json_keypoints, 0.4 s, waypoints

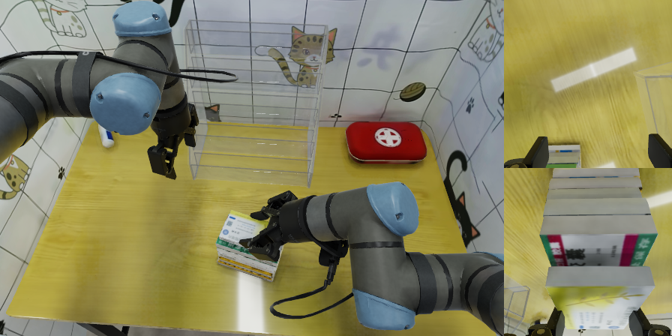R 395 29 135, 21 68 -70, -95 30 1, 60. L 517 179 202, 0 0 -100, 96 -29 0, 87. Camera 76 6 755, 61 3 -79, 4 -100 -1
{"right": {"points": [370.0, -52.2, 219.6, 433.3, 17.0, 134.9, 357.2, 41.1, 135.3]}, "left": {"points": [517.4, 178.2, 321.8, 568.6, 162.8, 201.7, 465.9, 194.5, 201.9]}}

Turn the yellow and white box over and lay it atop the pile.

{"right": {"points": [369.9, -54.1, 208.1, 446.5, 11.1, 123.4, 343.9, 43.6, 124.0]}, "left": {"points": [517.4, 178.2, 321.8, 568.4, 162.8, 201.7, 466.0, 194.4, 201.9]}}
